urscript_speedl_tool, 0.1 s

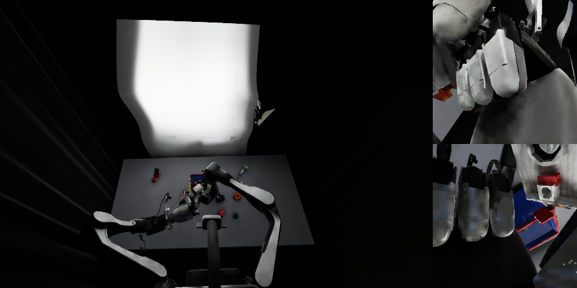R -92 1033 415, -86 43 -28, -41 -90 -10, 73, tips 27 125 76, 31 26 84, 25 75 10, 40 75 -2, 55 74 -17. L -113 1023 407, 38 81 44, 91 -41 -3, 31, tips 34 -102 70, 35 -44 72, 16 -73 11, 30 -72 -4, 44 -72 -18. Camera 1192, 2 79 62, 100 -3 0

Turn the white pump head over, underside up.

speedl(in_tool([0.000, 0.000, 0.000, -0.01, -0.04, 0.05]), a=5) # right
rq_move(177) # right
set_thumb([0.000, 0.000, 0.000]) # right
set_index([0.000, 0.000, 0.000]) # right
set_middle([0.000, 0.000, 0.000]) # right
set_ring([0.000, 0.000, 0.000]) # right
set_little([0.000, 0.000, 0.000]) # right
speedl(in_tool([0.000, 0.000, 0.000, 0.00, 0.00, 0.00]), a=5) # left
rq_move(255) # left
set_thumb([0.000, 0.000, 0.000]) # left
set_index([0.000, 0.000, 0.000]) # left
set_middle([0.000, 0.000, 0.000]) # left
set_ring([0.000, 0.000, 0.000]) # left
set_little([0.000, 0.000, 0.000]) # left
